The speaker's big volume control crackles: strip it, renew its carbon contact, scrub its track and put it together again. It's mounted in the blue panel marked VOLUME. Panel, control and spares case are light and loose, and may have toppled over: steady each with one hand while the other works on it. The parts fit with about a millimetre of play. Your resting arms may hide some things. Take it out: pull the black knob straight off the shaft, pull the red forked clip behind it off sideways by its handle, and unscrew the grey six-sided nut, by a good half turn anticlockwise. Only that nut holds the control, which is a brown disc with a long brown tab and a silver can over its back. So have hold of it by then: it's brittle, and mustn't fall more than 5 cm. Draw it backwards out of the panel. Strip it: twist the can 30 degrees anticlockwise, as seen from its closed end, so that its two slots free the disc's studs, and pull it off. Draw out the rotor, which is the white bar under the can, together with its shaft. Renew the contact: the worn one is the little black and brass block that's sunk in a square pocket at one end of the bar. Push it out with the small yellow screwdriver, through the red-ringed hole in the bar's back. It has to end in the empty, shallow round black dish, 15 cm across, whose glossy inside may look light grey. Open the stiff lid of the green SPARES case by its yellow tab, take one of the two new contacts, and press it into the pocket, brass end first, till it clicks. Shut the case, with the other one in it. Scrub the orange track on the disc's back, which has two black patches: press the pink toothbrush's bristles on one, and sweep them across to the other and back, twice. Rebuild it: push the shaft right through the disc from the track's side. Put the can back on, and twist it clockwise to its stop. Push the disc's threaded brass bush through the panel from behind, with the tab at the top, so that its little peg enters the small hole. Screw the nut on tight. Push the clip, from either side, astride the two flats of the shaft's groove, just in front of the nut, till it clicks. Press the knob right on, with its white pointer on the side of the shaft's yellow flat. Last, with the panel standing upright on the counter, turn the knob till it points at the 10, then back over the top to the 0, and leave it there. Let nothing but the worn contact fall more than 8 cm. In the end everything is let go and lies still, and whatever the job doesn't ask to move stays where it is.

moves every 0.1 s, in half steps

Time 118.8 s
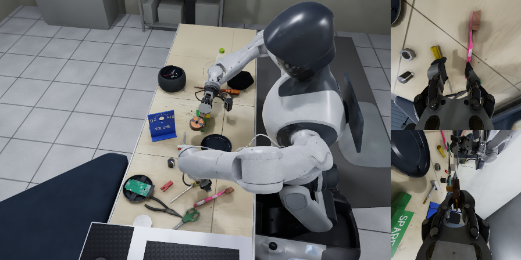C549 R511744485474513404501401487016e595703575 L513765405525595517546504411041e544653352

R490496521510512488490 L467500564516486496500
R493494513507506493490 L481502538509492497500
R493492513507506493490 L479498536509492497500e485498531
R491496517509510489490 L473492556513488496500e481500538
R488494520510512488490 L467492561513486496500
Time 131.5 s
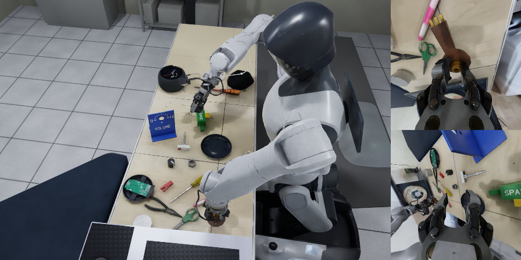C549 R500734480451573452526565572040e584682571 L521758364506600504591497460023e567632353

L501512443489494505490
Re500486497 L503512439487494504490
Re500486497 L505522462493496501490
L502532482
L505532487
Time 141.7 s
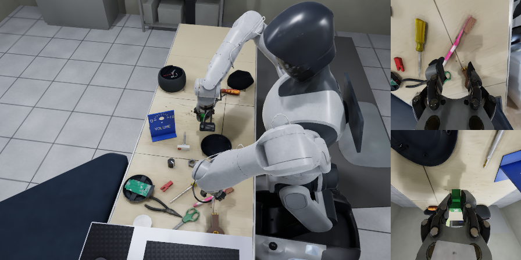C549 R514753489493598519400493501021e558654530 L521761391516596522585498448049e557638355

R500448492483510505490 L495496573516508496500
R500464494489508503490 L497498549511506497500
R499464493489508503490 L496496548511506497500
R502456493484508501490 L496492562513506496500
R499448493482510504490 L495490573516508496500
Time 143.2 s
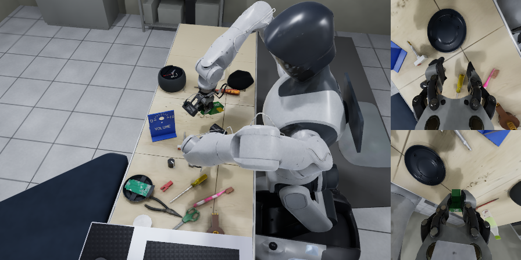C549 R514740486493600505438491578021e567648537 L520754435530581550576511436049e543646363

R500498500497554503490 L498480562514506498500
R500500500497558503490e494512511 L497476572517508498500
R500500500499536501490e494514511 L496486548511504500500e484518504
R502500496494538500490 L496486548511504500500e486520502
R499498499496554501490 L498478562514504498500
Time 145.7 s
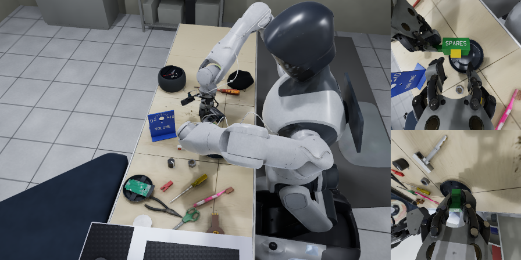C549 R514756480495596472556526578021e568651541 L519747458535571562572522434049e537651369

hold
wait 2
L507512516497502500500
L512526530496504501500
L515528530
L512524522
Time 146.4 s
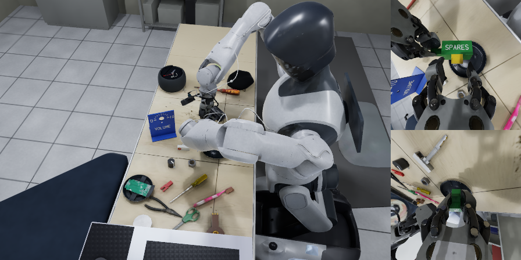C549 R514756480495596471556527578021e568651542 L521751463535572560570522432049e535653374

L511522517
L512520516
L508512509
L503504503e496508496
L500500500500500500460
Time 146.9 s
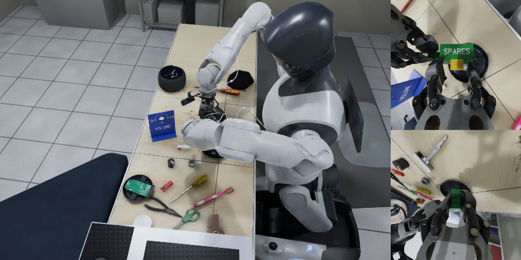C549 R514756480495596471556527578021e568651542 L523754466536572560570521432043e533655376

L499500499500500500460
L500500497500500500463
L499500499500500500469
L499500499500500500469
L499500499500500500469
L501494501490496510490
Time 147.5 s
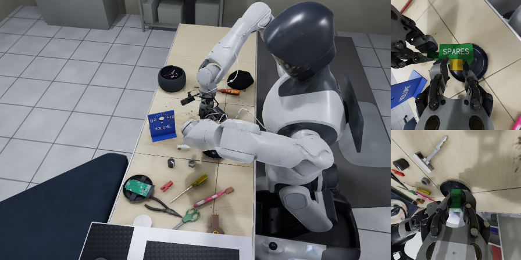C549 R514756480494596471556527578021e568651542 L523754465535573559571521432032e534654377

L506488503478492521490
L511482506475494526490
L513482507477494525490
L514482512475494523490
L517480515475494523490e540454542
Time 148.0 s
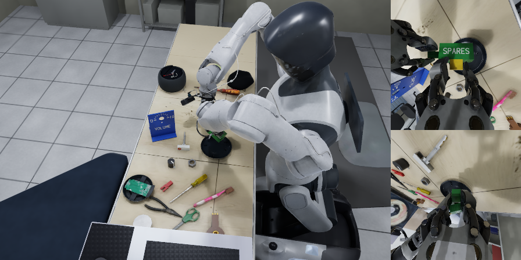C549 R514756480495596471556527578021e568651542 L525751466514590542572520434031e542641385

L524478522484498518490e530468532
L530476526493500510490
L533480532
L534484536
L533490538
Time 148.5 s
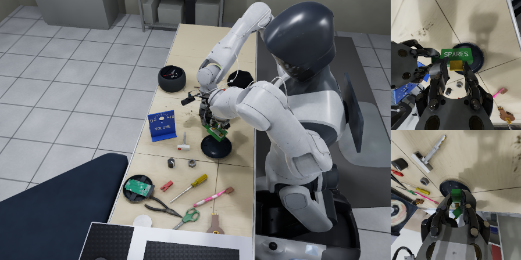C549 R515757480495596472556526578021e568651542 L531747471507593535572520433032e547636392

R497498497 L533494538
R497498497 L532500536
R499498496 L530506538
R499498496 L519504526e491510511
R499498496 L516506520e487512507
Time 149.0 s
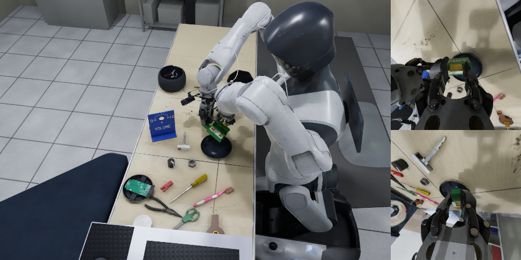C549 R514757480495596472556526578021e568651542 L537748478507593536571520433031e548636397

R499496496 L515508522
R499496496 L515510522
R500496494 L510506513
R500496494 L507508510
R500496494 L507510510
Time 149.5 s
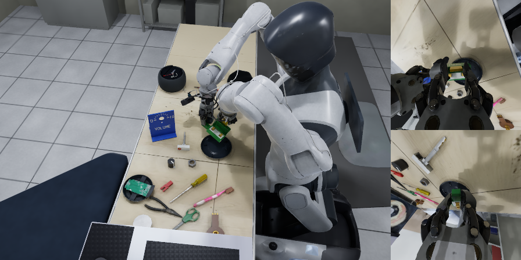C549 R514757480494596472556526578021e568651542 L539750482507593536571521433031e547638400

R500496494 L507510510
R500496494 L503510509
R500496497 L503510509
L503510509
L503506506
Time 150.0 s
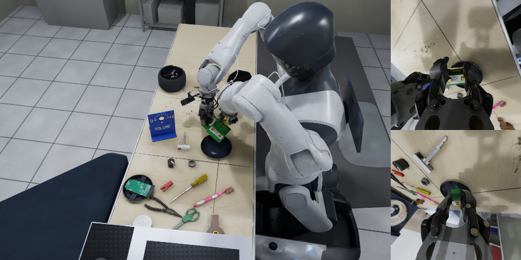C549 R514757480494596472556527578021e568651541 L541752484508593536571521433031e546639402

hold
hold
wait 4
L497502500500500500515
L497502500500500500515
L497500500500500500512
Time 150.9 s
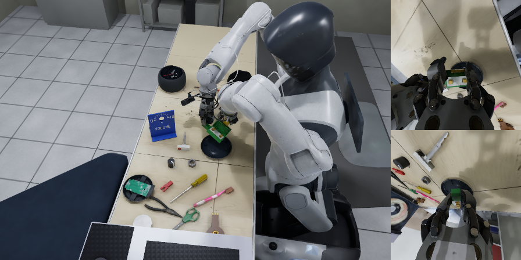C549 R515756479495595470556527578021e568651542 L540752484507593537571521433043e546640403

R498506507
R498504507
R498504504
R498504504
R498504504 L493488484
R498504504 L487476471
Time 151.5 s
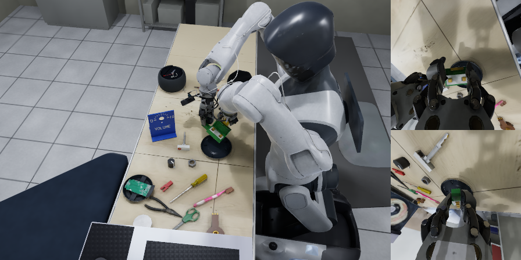C549 R514756479495595470556527578021e568651542 L540751483508593536571520432044e546639401

R498504504 L480472464500498503485
R498502504 L483474461498498504485
L486488450495494513491
L489498445494490520500e516482465
L498502460495492513500e506492475
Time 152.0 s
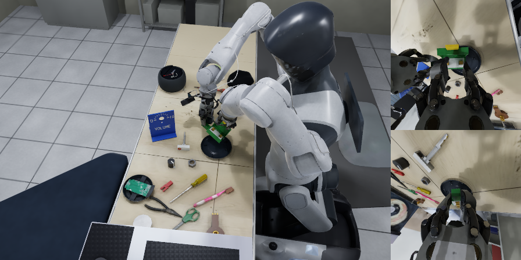C549 R514756479495596471556527578021e568651541 L535747471497594534572525436030e550634393

L501506475498494507500
L496512473497494511500
L497516470496494510500
L499510482497498506500
L499512493
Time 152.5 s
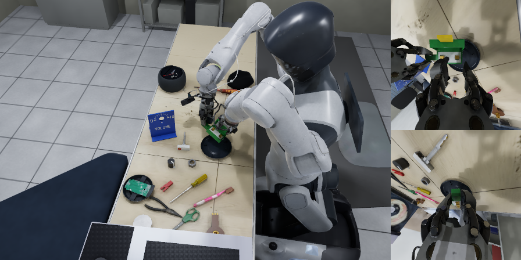C549 R514756479495596471556527578021e568651541 L535750466489594532573530438030e551633392

L497514500
L499516501
L497514503
L497514503
L499512501
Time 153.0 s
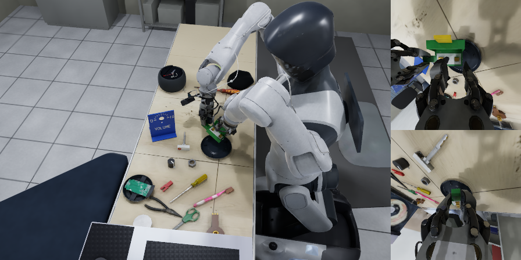C549 R514756479495596471556527578021e568651541 L534753467489594532573530438030e549635394

L499512501
L499508501
L499504501
hold
hold
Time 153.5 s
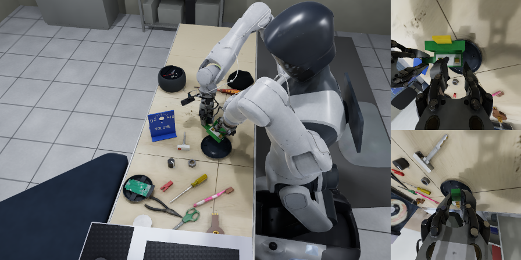C549 R514756479495596471556527578021e568651541 L534754467489594532573529438030e548636395

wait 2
L498518504499498501500
L496536510496500501500
L498538507
L496526507
L497512503
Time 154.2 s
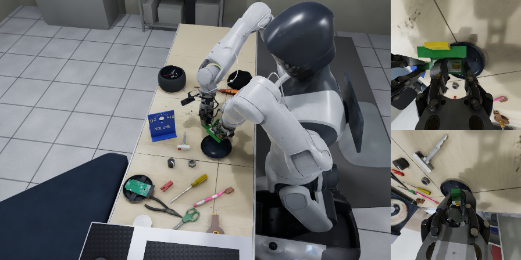C549 R514756479495596471556527578021e568651541 L533761469488595530572529437030e546639400

L500504500e492508497
L500500500500500500469e493506493
L501500501501498499469
L501498501501500499483
L501498501500500500490
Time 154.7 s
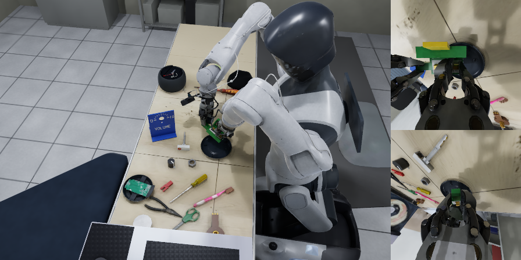C549 R514756479495596471556527578021e568651541 L533761469488595530573529437011e545640400

L500498500500500500490
L500498500500500500490
L507490502
L511480503
L513472502
L511470497
L503464486
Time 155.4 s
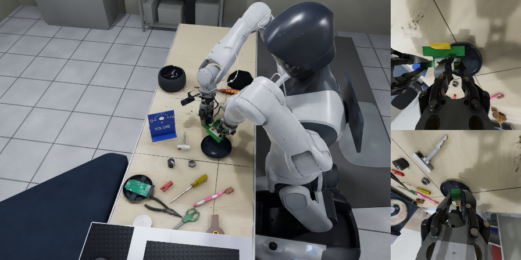C549 R514756480495596471556527578021e568651541 L535756468489595530572528437011e547637397

L495458474
L495472483
L497490494e498500483
Le493504493
hold
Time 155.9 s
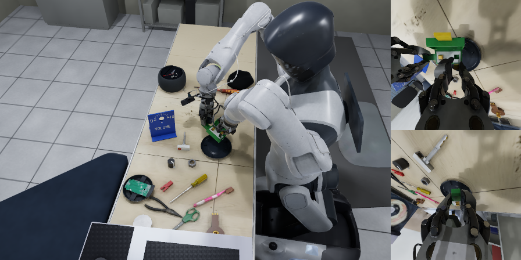C549 R514756479495596471556527578021e568651541 L534752466488595530573529437011e549635392

hold
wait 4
L495502469489498503490
L490504438476496506490
L490502454483496505490
L491502456483496505490e506496497
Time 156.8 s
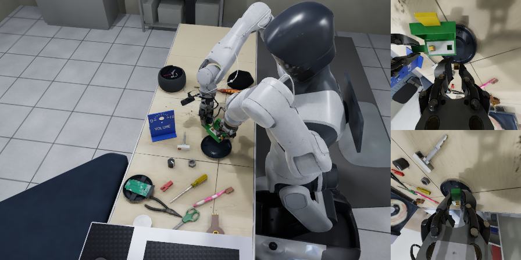C549 R514756479495596471556527578021e568651541 L532752457485597518573523436011e551633392

L489504436474496508490
L491502447480496505490
L490506446479496507490
L488510432473496506490
L490510443477498505490e497502506
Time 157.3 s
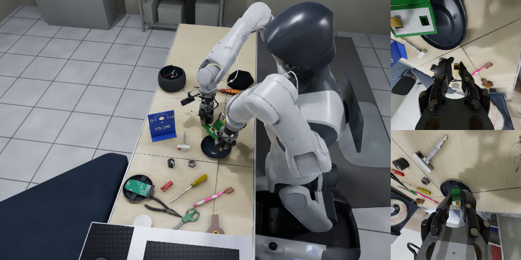C549 R514756479495596471556527578021e568651541 L530753441479598496574513434011e554631394

L489512445479498507490e493506507
L492518436476498506490
L492518442477498505490
L493522443477498505490
L490526435473498506490
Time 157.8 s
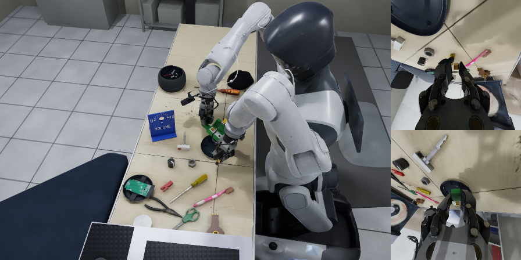C549 R514756479495596471556527578021e568651541 L527757427473593476574504433011e552633398

L493524440476498506490e482518522
L493528443479498507490e477524522
L494532445479498504490
L496528452482498504490
L495530474490498504490
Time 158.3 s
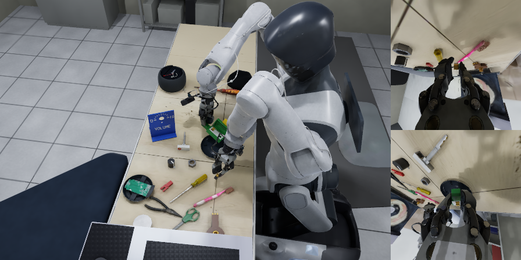C549 R514756479495596471556527578021e568651541 L526764414470586460575496434011e548638405

Re500494492 L496534487
Re500494492 L497532491497500500490e470532506
L499524493e472528496
L500520497
L499516499
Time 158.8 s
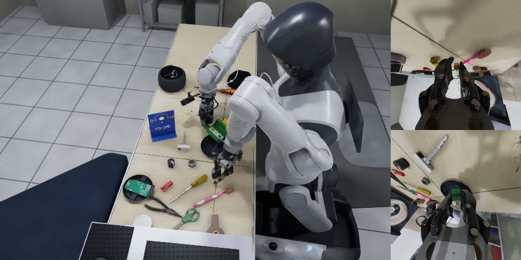C549 R514756479495596471556527578021e568650541 L526771412470586459575495434011e543644407

L499514499
L499510499
L497510500e483518494
L497512500e480520491
L500514503
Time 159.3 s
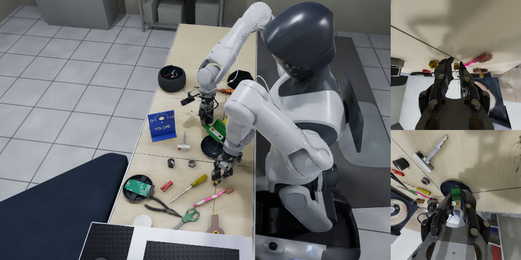C549 R514756479495596471556527578021e568650541 L526773412470586458575495434011e540648407

L500510503
L497504500
hold
L497500500499500501520
L497500500499500501520
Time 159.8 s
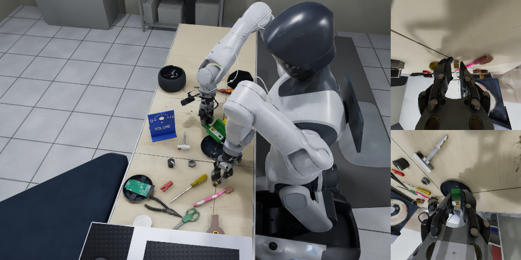C549 R514756479495596471556527578021e568650540 L526774412469586458575495434020e540648407

L497500500499500501515
hold
hold
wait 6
L506472506
L510444510
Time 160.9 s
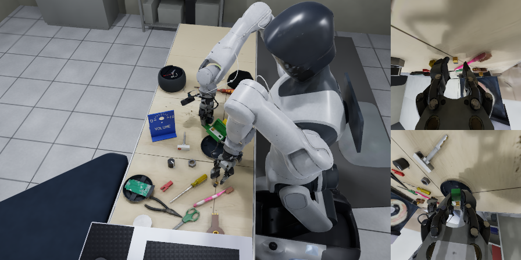C549 R514756479495596471556527578021e568650540 L526771413469585457575494434029e541647406

L510438537511502497520
L511444555517502495520e517464448
L514458567524502494512e506480448
L512470571527504494500
L513478563523504492500
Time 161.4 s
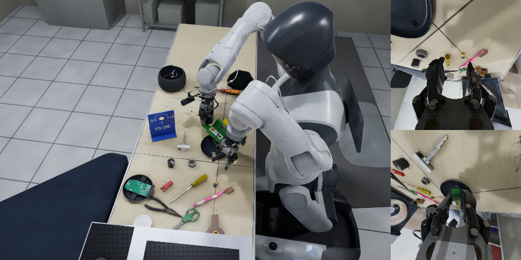C549 R514756479495596471556527578021e568650540 L530760427474592472574501433048e544640396

L511478564523504492500
L511476570526502492500
L513476565524502494500e488508467
L513476565524502494500e484512468
L514478570526504492500
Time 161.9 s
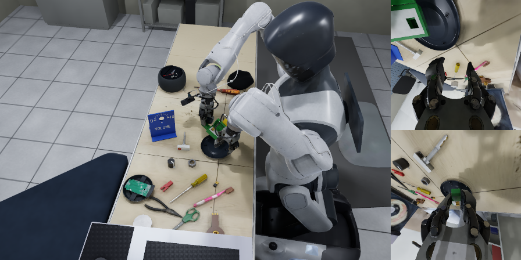C549 R514756479495596471556527578021e568650540 L533755443480598493573510432048e543640389

L511478564523504492500
L511478564523502492500
L511476570526502492500
L511476564523502492500e482522481
L511476564523504492500e478526482
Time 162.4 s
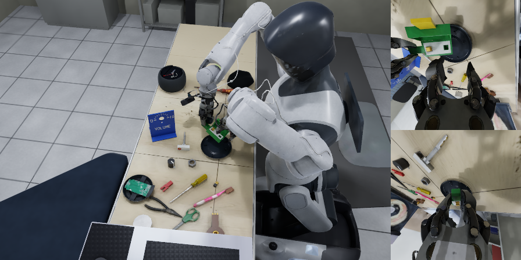C549 R514756479495596471556527578021e568650540 L536750459487598513572519434048e540643386

L514478567524504491500
L513478560523502492500
L506486536513500496500
L503488530511502497500
L506488533513502496500
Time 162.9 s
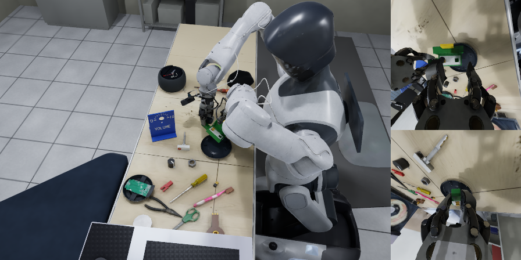C549 R514756479495596471556527578021e568650540 L538746471492596528573525436048e537647385

L505488531511502495500
L502490526510502496500e487518495
L502490520507500499500e489516494
L504492516506500497500
L504492516506502497500
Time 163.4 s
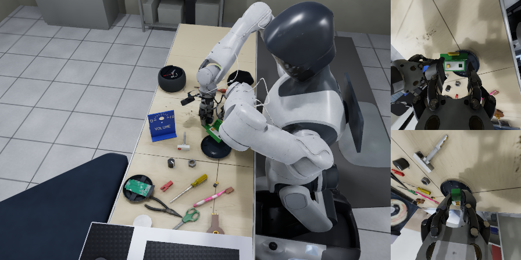C549 R514756479495596471556527578021e568650540 L539744476495594534573527437048e535649384

L502494514
L501494513504500499500
L504494513506502497500
L504496510
L500496506
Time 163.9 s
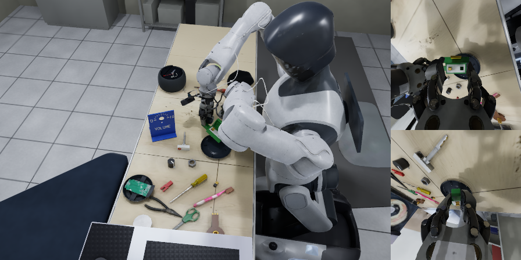C549 R514756479495596471556527578021e568650540 L540743478497593537573527437048e535650385

L500496503
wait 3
L498516507501500501500
L497532514
L498538513
L498530510
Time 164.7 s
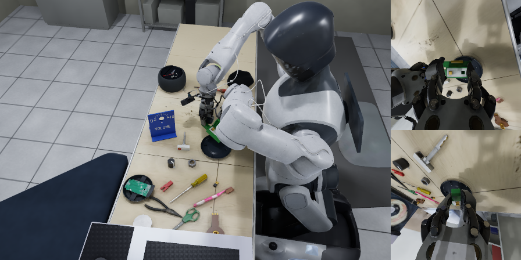C549 R514756479495596471556527578021e568650540 L539748481496593538573528438048e533653388

L498526510
L498526510
L500518506e490518507
L499508501e493512498
L499500501501500501460
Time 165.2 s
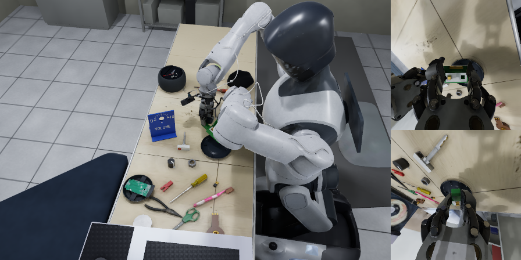C549 R514756479495596471556527578021e568650540 L539753483496593537573528437042e531656390

L497498500501500501460
L500500500500500500464
L499498501500500500469
L499498501500500500469
L499498501500500500469
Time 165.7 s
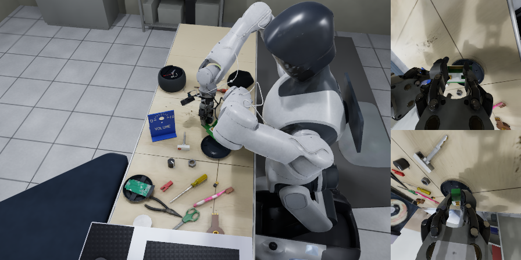C549 R514756480495596471556527578021e568650540 L539752483496593538573528437031e531656390

L492490488
L486482477
L480482470
R501504504 L475484468
R501504504 L471490467
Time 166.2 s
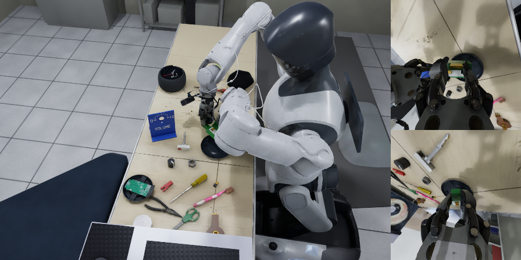C549 R514756479494595471556527578021e568650540 L536749477497592538572528437031e532655383

R501502504 L468494467
R503502503 L468500467
R503502503 L465504467e497516459
R503502500 L464510468500500503490e494522459
R504502499 L463514469501500501490
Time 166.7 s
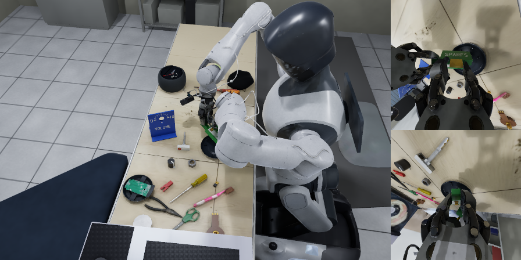C549 R513756480494596471556527578021e568650540 L530749471498592539571529436031e532658373

R506500497 L467516474510502493490
R506500497 L468518475516504488490
R506500497 L469518479519504482490
R506500494 L472518482520504481490
R506500494 L474520484522504479490
